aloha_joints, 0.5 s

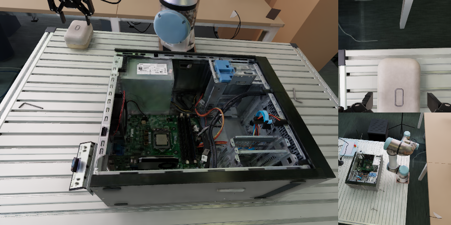R joints -18 -91 133 -132 -90 -106, 409 7 74, 1 0 -100, -100 3 -1, 88. Camera 129 734 483, -12 -59 -80, -99 6 10
[-0.311, -1.592, 2.315, -2.298, -1.579, -1.856, 1.00]

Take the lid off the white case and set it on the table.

[-0.303, -1.561, 2.329, -2.340, -1.578, -1.839, 1.00]
